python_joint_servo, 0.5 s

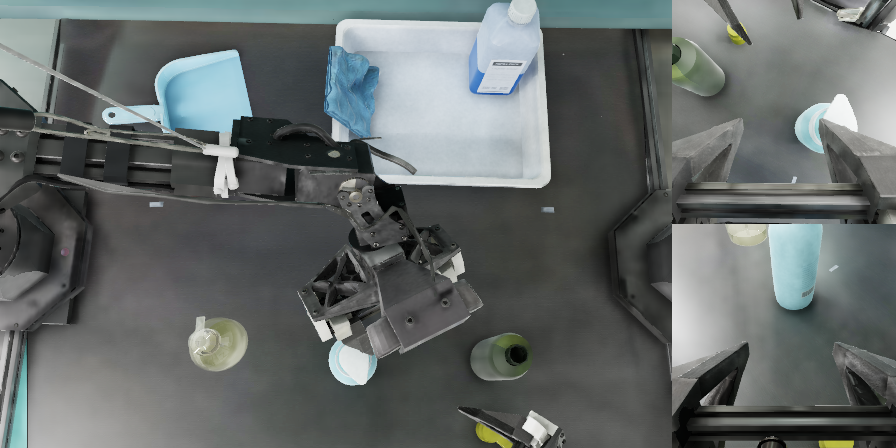R joints 60 21 25 112 -72 -44, -216 -119 92, 50 74 -46, 82 -57 -2, 64. L joints 1 23 -13 -35 68 72, -106 -50 181, -53 -24 -81, -46 89 4, 57. Camera -160 5 803, 26 1 -97, 2 -100 -1
right.servo_j([1.045, 0.370, 0.436, 1.949, -1.261, -0.775])
right.gripper.move(0.064)
left.servo_j([0.014, 0.393, -0.228, -0.608, 1.191, 1.256])
left.gripper.move(0.057)

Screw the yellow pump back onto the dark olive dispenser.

right.servo_j([1.223, 0.243, 0.642, 1.960, -1.257, -0.685])
right.gripper.move(0.065)
left.servo_j([-0.125, 0.415, -0.268, -0.418, 0.967, 0.892])
left.gripper.move(0.054)
